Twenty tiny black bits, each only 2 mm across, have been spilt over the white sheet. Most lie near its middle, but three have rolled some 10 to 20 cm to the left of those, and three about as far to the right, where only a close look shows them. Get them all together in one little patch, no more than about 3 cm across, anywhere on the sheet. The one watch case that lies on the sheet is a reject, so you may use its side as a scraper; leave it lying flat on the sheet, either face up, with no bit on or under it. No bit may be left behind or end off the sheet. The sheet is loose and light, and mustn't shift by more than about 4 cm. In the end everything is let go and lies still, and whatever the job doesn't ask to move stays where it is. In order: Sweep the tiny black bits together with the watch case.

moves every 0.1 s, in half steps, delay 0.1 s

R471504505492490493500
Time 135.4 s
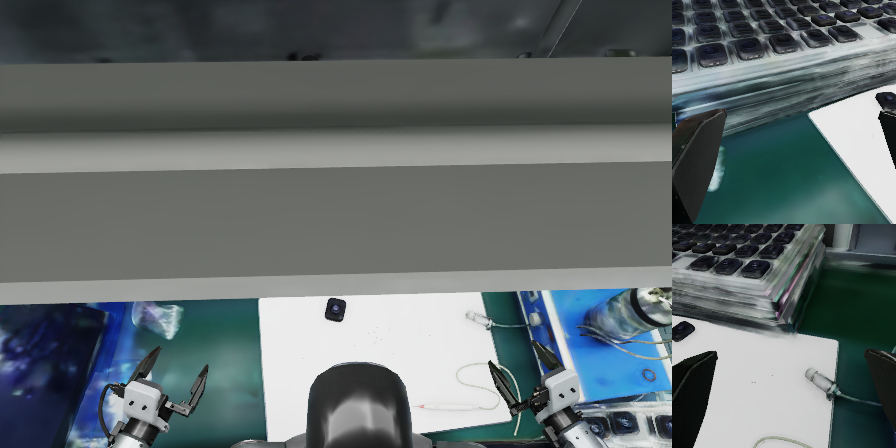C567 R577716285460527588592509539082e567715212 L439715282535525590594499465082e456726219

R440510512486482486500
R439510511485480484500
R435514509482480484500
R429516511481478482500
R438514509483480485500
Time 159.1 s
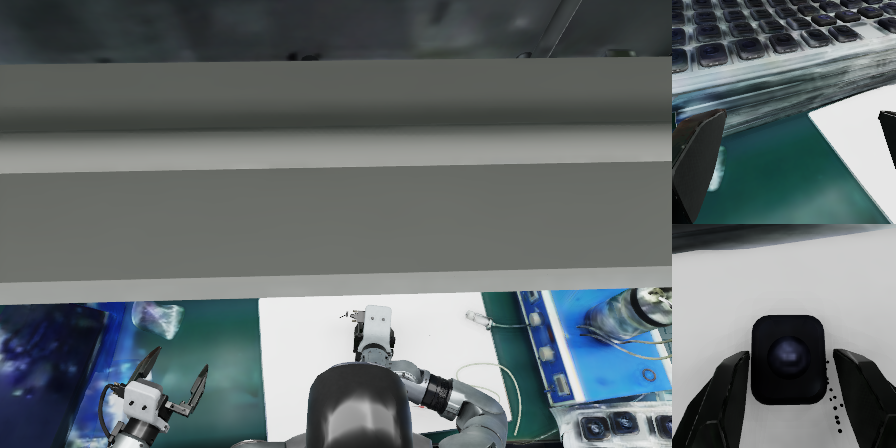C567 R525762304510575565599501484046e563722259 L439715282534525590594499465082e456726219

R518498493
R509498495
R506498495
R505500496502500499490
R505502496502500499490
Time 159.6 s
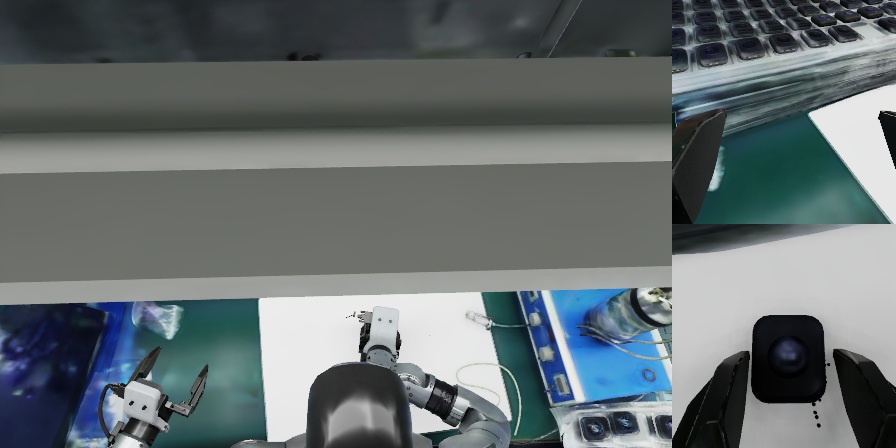C567 R527761304511575566598501482041e565722256 L439715282534525590594499465082e456726219

R502492496500494497495
R499484496499488498500
R517484473497484500500
R538488454498484501500
R544490444500486503506
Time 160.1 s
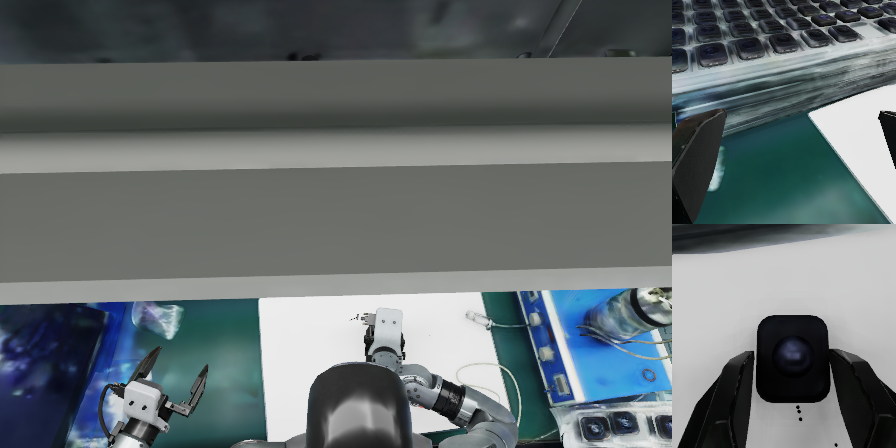C567 R532759301509575566599498488041e569720254 L439715282534525590594499465082e456726219

R524488460501488504500
R519488469503490503500
R520492471503492503500e528482462
R525494470501492502500e528480462
R518492478501494502500
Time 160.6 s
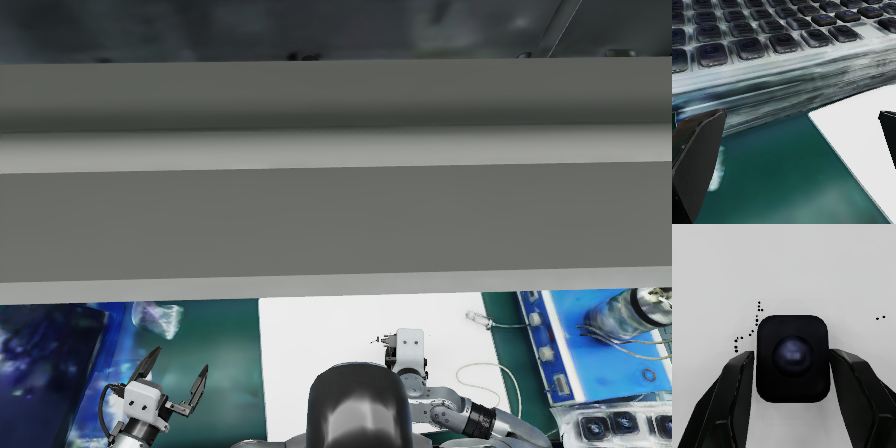C567 R538758292504575566600500494041e579715246 L439715282534525590594499465082e456726219

R516492485503494500500
R512496483
R512498486500496500500
R510498487
R510498487
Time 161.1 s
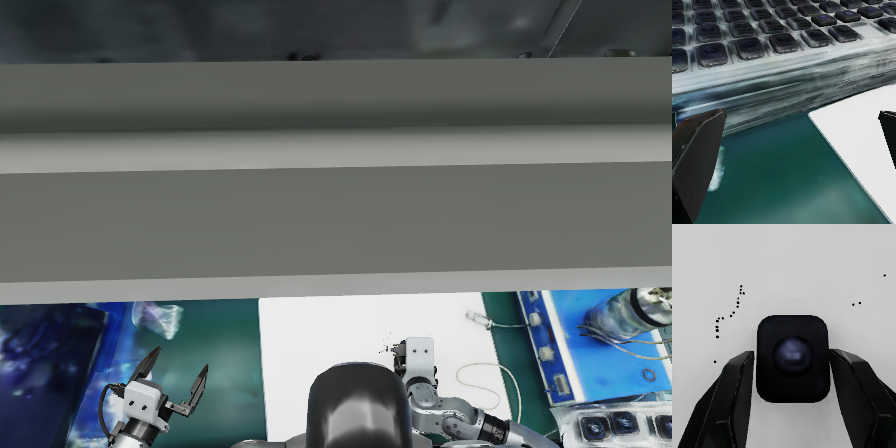C567 R541757290502575567600500497041e582712242 L439715282534525590594499465082e456726219

R510498484500496500500
R507498487
R505500491
R501500494
R502502493
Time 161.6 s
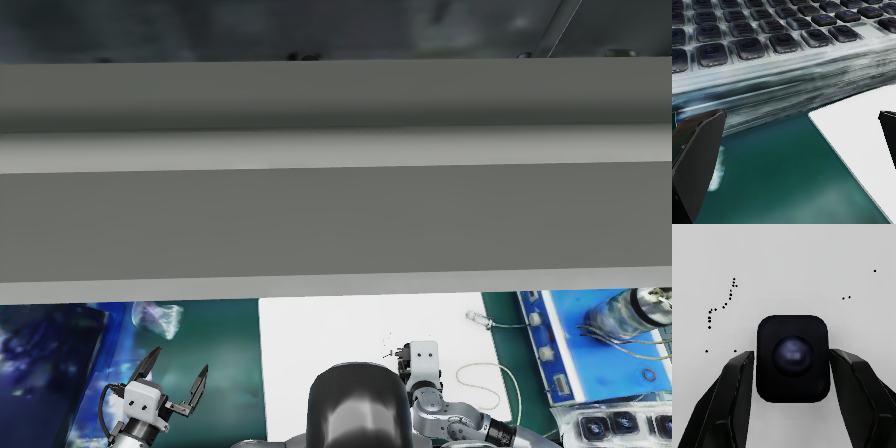C567 R542756289501574567600500499041e584710241 L439715282534525590594499465082e456726219

R502502493
R502502493
R501502494
hold
hold
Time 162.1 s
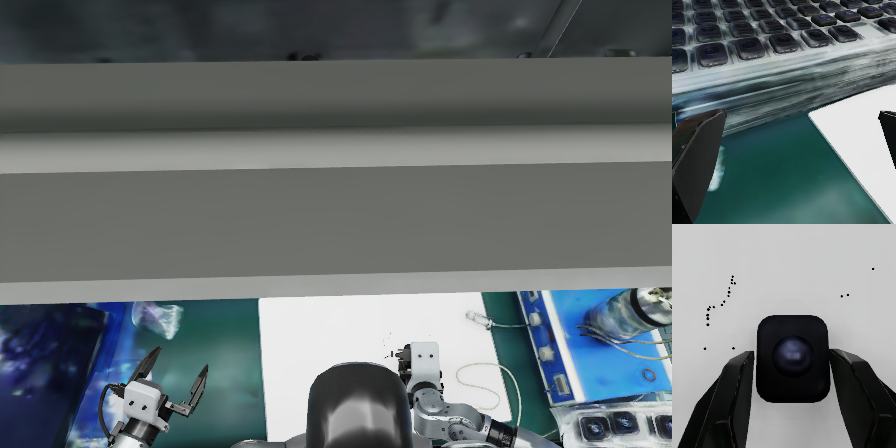C567 R543757288501574567600500499041e585708241 L439715282534525590594499465082e456726219

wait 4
R525500516500498500500
R550502534500494500500
R565504543498496501500
R563504547498496504500
R566502550500496503500
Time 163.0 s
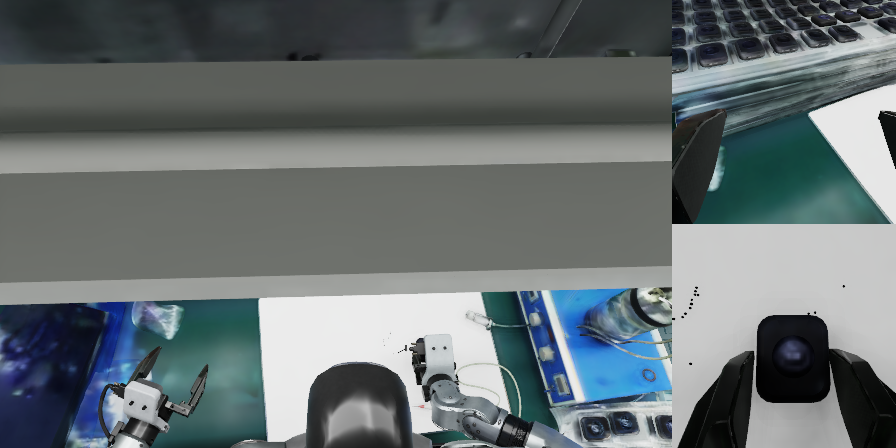C567 R553758294497575566600500505041e588700242 L439715282534525590594499465082e456726219

R566500550501496502500
R567500551501496502500
R571500556503496500500
R560500546
R537508530
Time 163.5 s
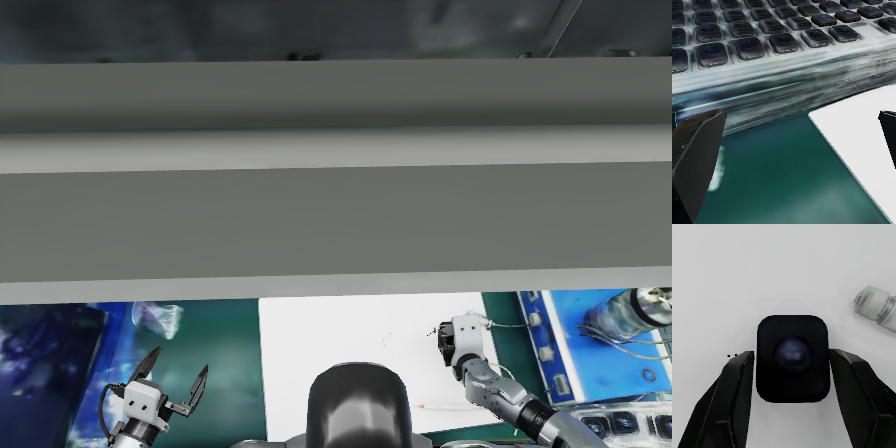C567 R565759302493575565600501510041e590695244 L439715282534525590594499465082e456726219

R515516516
R508512514
R508506509
R506502511502500499514
R502504512502500499505
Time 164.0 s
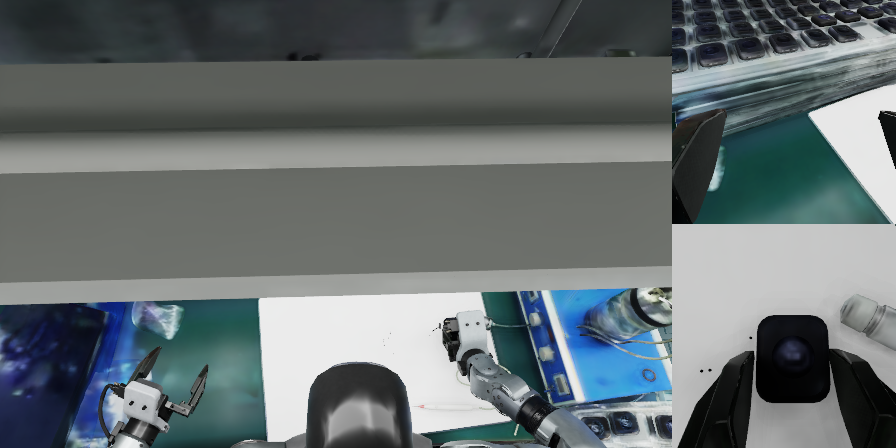C567 R565761303493575565600502509045e590696244 L439715282534525590594499465082e456726219

R493500511502496499500
R483496508502494499500
R474496503502488499500
R463496502502484499500
R463496499502482499500
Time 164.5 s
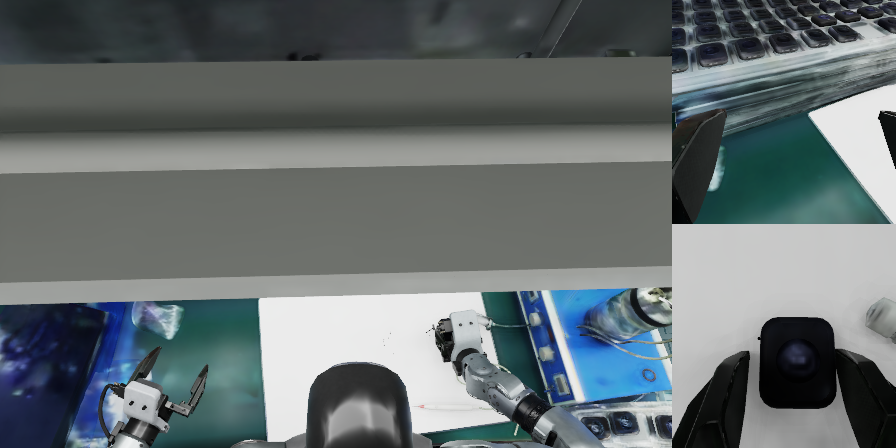C567 R559762303487575565598502518046e589698245 L439715282534525590594499465082e456726219

R462496497502482499500
R463498496502484499500
R461498496502484499500
R462498495502486499500
R464496493502486499500
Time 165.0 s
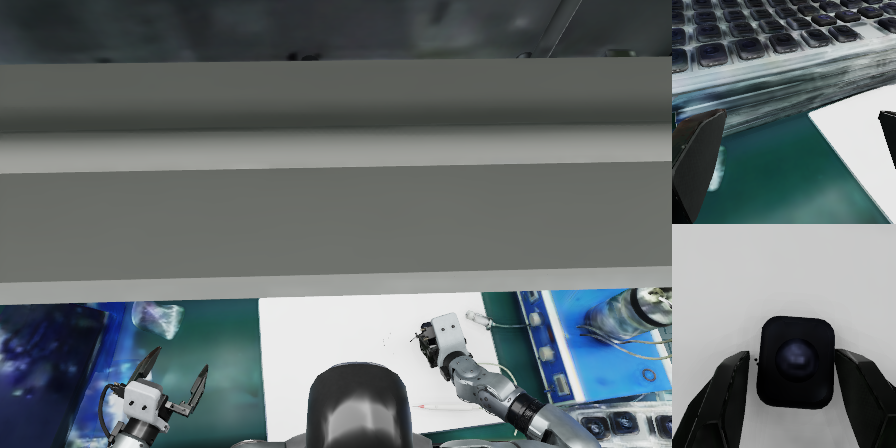C567 R551762301479575562595502530046e589699246 L439715282534525590594499465082e456726219

R465496492502488499500
R464496490502490499500
R462498492502492499500
R464498490502494499500
R464498490
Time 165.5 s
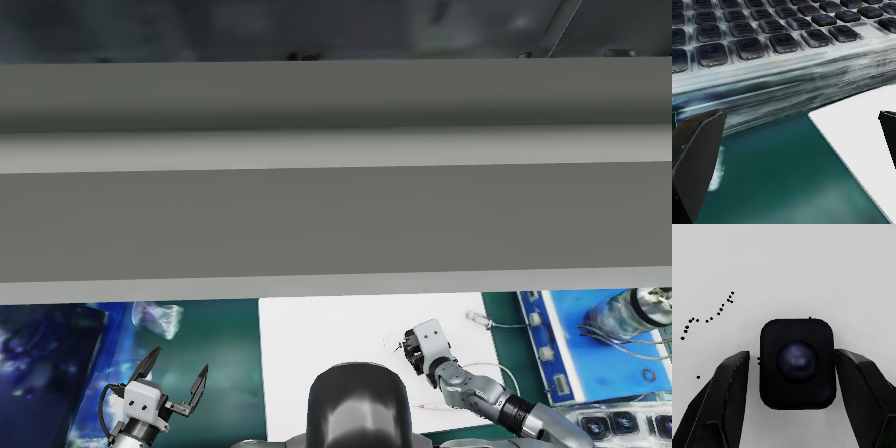C567 R543762297474575561593502537046e587702247 L439715282534525590594499465082e456726219

R466496489502496499500
R467496491
R471498493
R479498499
R490498503503502497500
